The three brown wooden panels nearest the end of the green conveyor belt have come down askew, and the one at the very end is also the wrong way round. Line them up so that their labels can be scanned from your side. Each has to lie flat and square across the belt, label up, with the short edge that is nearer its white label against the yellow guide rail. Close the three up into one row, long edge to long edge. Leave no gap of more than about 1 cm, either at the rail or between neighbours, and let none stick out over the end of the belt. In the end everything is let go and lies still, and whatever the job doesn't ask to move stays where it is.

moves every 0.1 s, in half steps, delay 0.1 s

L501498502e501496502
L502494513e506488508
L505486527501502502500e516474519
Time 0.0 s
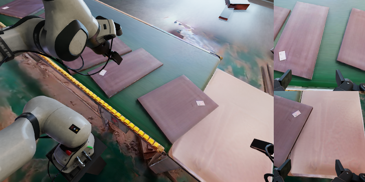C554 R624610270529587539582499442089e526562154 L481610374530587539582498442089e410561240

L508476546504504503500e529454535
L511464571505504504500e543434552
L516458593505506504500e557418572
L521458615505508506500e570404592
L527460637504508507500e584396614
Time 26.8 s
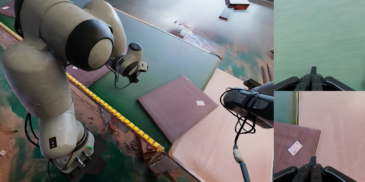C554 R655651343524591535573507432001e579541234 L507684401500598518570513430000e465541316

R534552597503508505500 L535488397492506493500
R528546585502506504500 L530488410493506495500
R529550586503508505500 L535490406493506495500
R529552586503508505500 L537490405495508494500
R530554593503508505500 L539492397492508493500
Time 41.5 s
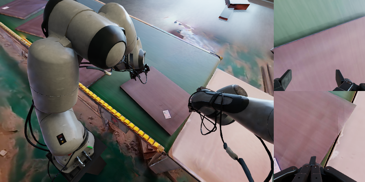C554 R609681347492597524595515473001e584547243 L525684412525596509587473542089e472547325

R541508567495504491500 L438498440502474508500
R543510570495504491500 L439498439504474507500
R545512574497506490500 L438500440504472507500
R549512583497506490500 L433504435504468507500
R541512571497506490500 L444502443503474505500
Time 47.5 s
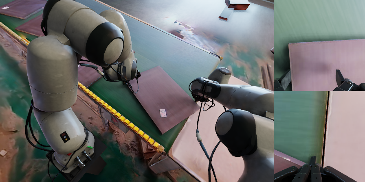C554 R633696373507599508582498443001e589575270 L511695410517597517586477545089e471548328

R424492366498524510500 L565528574500546500500
R418492367498524510500 L571530572500544500500
R414492371500524509500 L578530568502544499500
R408494374500524509500 L583530565502544499500
R402494379500526509500 L590532562502546499500
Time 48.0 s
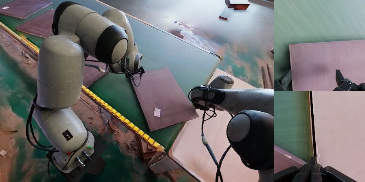C554 R628696357507600507573500432001e586564263 L518694423519597516595478523089e473552334

R500500500500500500500 L500500500500500500500
R500500500500500500500 L500500500500500500500
R514500515 L484506490498494501500
R510506506 L487508489
R501508497 L494510485
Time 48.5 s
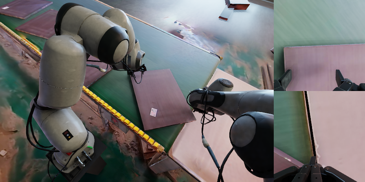C554 R625695353508599508569501427001e584560260 L520692427520596517596477518089e473553336

R495506496 L497512481
R493504495 L497514481
R493502495 L495514482
R493502495 L494512483
R495502494 L494512483
R486504491492498511500 L486484482
R480506488488500520500 L481454481
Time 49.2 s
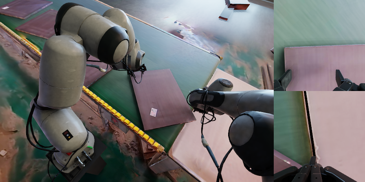C554 R626696353507599507569500427001e584561261 L520691428520596518596477519089e473553335

R474508489482502527500 L475428477
R478506496486502525500 L479436472
R476502497491504522500 L464438465496508502500
R470498495494504519500 L449444458499514503500
R465496489496504518500 L441450456500518504500
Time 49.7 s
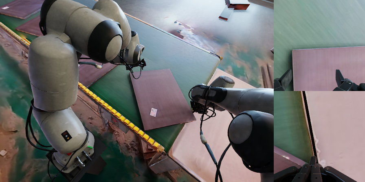C554 R623697351498600499567500426001e585563262 L517679429520596520596477517089e468547329

R458494483497504517500 L433448453502522504500
R449494479499504516500 L430444451502524504500
R442494476498504514500 L428442452503526505500
R430494473497508517500 L425440451503526505500
R421492469497510517500 L424438453505526504500
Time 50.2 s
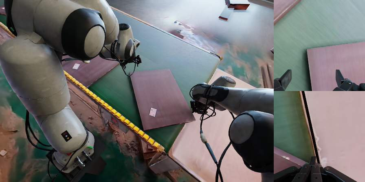C554 R621697351495600498565502424001e586563262 L506667425519596522598479507089e458540321

R416490467497514520500 L425438455504526503500
R412486469497516517500 L425438455505528504500
R410484470497518517500 L425438455505528504500
R409484472498518514500 L428438456505528504500
R409484472499518512500 L428436456505528504500
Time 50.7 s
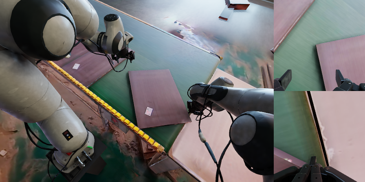C554 R614698350489599498559505420001e585562262 L493655422519595525598482493089e445535310

R407484471498518510500 L427436459505528504500
R400486471498518510500 L428438461505526504500
R391486468498518510500 L428438461506526504500
R389488467499518507500 L429438462506528504500
R390490465499516507500 L431438461507528505500
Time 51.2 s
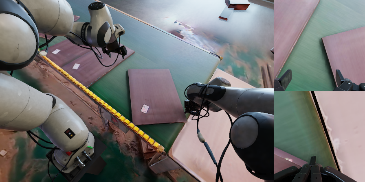C554 R607697349487599499552506415001e583560260 L479642418520594527597486480089e433534297

R393490463499516507500 L432436463507528505500
R398490463499516507500 L432436463507528505500
R402490463499516507500 L433438465507528505500
R405490463501516506500 L431438466507528505500
R405490463501516506500 L431438466507528505500
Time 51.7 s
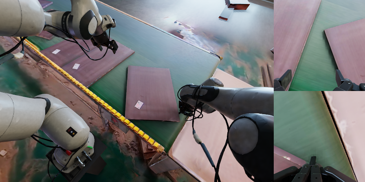C554 R596697348486599500545506411001e579557259 L466629414521593529594490466089e423536284

R406490465500516504500 L433438467507526505500
R408488466500516504500 L434436468507526505500
R411488467502516504500 L434434471507528505500
R415488470502516504500 L433434474507528505500
R412488469502518504500 L432430477507528505500
